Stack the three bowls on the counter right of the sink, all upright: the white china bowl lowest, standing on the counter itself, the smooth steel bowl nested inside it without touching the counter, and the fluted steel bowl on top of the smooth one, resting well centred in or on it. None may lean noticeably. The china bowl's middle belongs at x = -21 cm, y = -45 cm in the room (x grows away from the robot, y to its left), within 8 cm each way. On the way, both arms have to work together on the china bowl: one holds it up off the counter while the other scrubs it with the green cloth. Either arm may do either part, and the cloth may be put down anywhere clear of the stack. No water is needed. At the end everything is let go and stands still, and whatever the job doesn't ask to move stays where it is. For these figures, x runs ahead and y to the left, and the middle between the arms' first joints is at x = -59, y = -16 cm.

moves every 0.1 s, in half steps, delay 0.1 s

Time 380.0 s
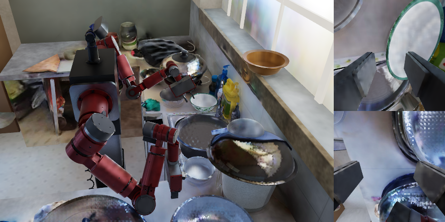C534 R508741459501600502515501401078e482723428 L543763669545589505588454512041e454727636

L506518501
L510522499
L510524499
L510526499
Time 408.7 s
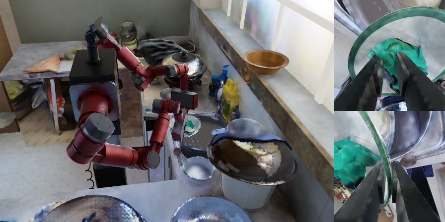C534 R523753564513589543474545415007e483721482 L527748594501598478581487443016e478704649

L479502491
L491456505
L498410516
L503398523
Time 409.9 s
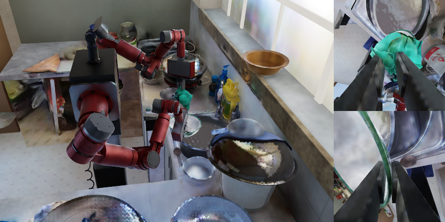C534 R523753564513589543474545415007e483721482 L523706606501598478581487442015e485684651

L500502500
L500500500
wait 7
L508508503e499500504
L525526511504494499490e500502516
L547550529508488497490e502502531
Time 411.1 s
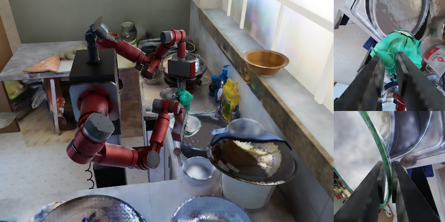C534 R523753564513589543474545415007e483721482 L524708606501598479581487443015e485684653

L566572551513486496490e500504544
L580592580517482492490e499504554
L588608609521480491490e496504562
L586612637526482489490e493502564
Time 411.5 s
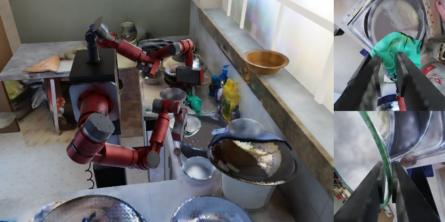C534 R523753564513589543474545415007e483721482 L540724619508599489587487452015e485684662

L581608662530484488490e491500563
L569598677532486488490e490500559
L553582677530488488490e488500555
L536564662525492491490e487500549
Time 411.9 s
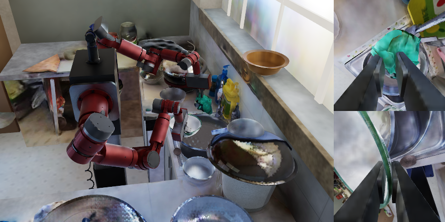C534 R523753564513589543474545415007e483721482 L557746653519598511590487459015e483684674

L523544630521496495490e491498533
L512522578512496498490e493498519
L502508531e497500508
L499502504
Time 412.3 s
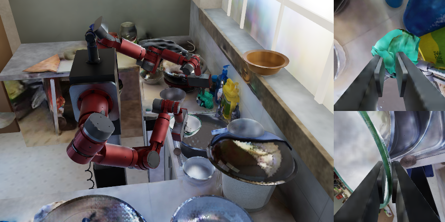C534 R523753564513589543474545415007e483721482 L562754676522595524591489461015e482684681

hold
hold
hold
L500512500
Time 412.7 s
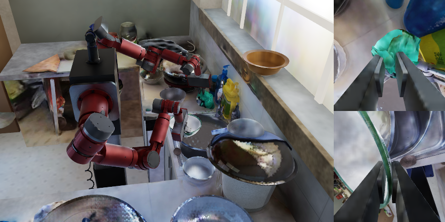C534 R523753564513589543474545415007e483721482 L562754676522595524591489461015e482684681

L500524500
L500528500502502500490
L500528500e493540489
L498528500e492546487
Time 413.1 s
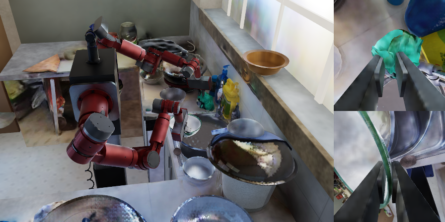C534 R523753564513589543474545415007e483721482 L562758676522594525591489460015e481687680

L497532494
L498528498
L498524498
L498512498500500500526e493522493
